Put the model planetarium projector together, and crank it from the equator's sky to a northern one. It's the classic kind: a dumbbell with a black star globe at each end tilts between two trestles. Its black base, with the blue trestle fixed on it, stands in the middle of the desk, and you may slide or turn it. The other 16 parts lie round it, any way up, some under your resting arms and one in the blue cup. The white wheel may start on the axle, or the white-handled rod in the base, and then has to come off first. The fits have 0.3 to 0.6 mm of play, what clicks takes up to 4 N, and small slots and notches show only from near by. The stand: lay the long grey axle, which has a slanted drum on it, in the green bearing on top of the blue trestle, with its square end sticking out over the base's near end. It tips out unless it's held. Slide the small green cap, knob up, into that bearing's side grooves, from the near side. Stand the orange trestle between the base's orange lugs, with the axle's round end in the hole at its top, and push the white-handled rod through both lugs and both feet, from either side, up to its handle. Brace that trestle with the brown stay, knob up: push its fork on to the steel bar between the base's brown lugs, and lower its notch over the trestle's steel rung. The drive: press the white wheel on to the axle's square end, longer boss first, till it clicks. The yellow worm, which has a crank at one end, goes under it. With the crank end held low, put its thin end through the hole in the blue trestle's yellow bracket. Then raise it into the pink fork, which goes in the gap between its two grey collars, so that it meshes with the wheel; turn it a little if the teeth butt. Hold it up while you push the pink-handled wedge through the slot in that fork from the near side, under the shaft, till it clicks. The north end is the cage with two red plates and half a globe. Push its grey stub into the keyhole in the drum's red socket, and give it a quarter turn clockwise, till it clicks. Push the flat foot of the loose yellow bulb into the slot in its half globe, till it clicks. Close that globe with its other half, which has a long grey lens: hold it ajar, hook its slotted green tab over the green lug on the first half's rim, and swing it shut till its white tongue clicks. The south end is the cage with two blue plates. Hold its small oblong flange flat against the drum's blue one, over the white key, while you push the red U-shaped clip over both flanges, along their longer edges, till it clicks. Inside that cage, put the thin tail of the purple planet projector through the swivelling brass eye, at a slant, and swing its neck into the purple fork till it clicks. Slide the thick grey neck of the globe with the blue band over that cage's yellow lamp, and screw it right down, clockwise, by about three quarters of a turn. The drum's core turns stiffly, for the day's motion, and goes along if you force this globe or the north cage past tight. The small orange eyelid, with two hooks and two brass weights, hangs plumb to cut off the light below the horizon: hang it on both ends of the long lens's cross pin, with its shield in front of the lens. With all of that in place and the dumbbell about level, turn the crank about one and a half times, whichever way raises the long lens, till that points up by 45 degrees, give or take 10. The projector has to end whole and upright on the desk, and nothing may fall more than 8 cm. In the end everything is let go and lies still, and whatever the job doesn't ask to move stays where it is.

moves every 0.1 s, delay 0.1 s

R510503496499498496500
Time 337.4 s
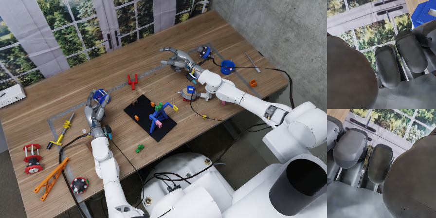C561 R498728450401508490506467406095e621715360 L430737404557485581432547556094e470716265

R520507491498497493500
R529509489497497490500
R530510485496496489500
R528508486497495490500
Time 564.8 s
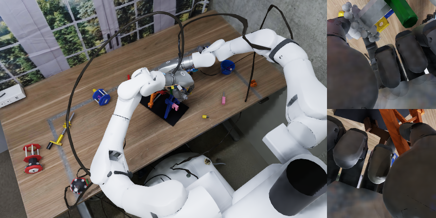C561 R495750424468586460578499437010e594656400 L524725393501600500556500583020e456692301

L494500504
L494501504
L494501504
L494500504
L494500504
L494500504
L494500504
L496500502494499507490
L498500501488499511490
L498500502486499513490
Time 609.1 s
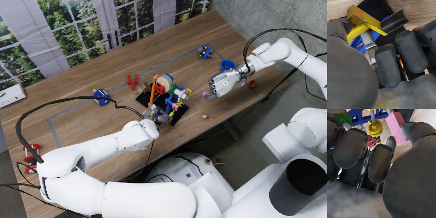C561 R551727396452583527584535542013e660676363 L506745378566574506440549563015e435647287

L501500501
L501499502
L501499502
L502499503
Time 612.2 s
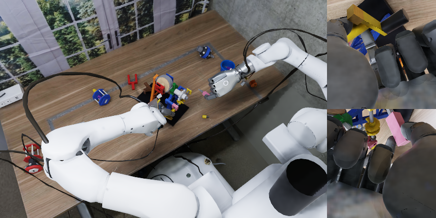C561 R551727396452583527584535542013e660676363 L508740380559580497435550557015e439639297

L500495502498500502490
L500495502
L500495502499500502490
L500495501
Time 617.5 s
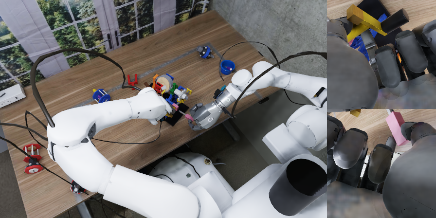C561 R531735371441568544565508576013e654684366 L508735380552584489431550553015e443631304

R498500503
R498500501
R498500501
R498500501
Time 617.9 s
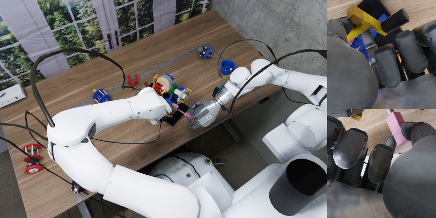C561 R530735372441568543564508576013e652684368 L508735380552584489431550553015e443631304

R498500501
R498500502
R498500502
R499500501
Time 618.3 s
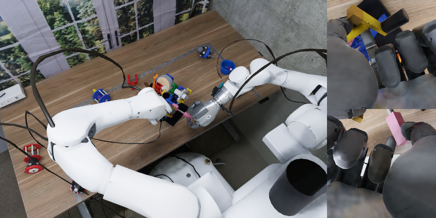C561 R529735373441568543564508576013e652685368 L508735380552584489431550553015e443631304

R499500501
R497501503
R495501504
R494501505
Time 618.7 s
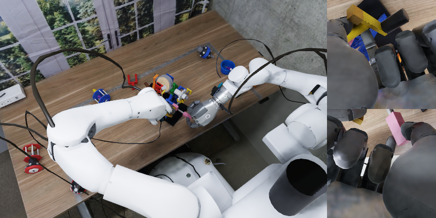C561 R528735373441568543564508576013e651685369 L508735380552584489431550553015e443631304

R493500505
R493500505
R494500505
R495500504e497497505
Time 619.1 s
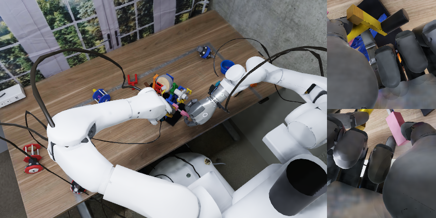C561 R526735375441568543564508576013e648686371 L508735380552584489431550553015e443631304

R495500504e498496505
R495500504
R494499505
R494499505
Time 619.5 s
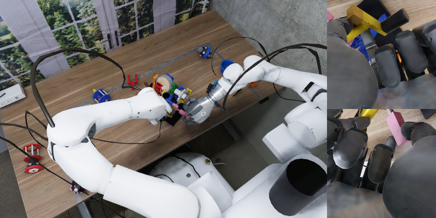C561 R524735377441568543564508576013e646686373 L508735380552584489432550553015e443631304

R495499504
R496499503
R497499503e500494503
R497499502e501493504
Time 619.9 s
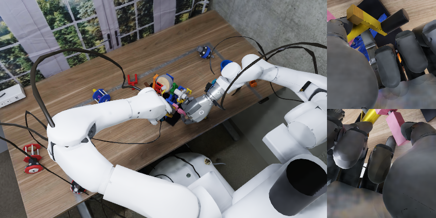C561 R523735378441569543564508576013e645687374 L508735380552584489432550553015e443631304

R497500502
R497500502
R498499502
R499499501
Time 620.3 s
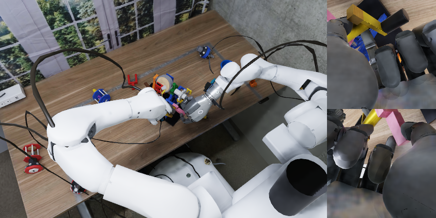C561 R522735378441568543564508576013e644685375 L508735380552584489432550553015e443631304

hold
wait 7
R498500502
R498500502
R498500502
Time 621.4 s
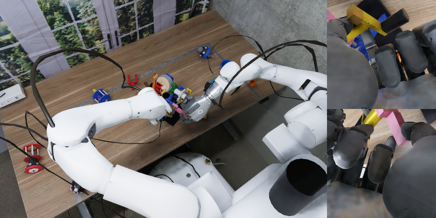C561 R522735379441568543564508576013e644686375 L507735380552585489431549553015e443631304

R498500502
R498500502
hold
L502500499
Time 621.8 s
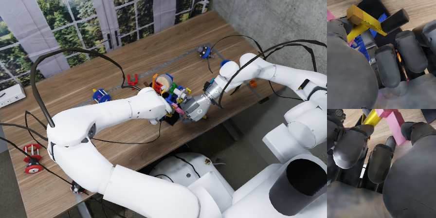C561 R521735379441568542564508576013e643686375 L507735380552585489431549553015e443631304

L502500499
L502500499
L502500499
L502500499
hold
R500499501500500500521 L501500500500500500521
R500499501500500500521 L500500501500500500521
R500500501500500500515 L500500501500500500515
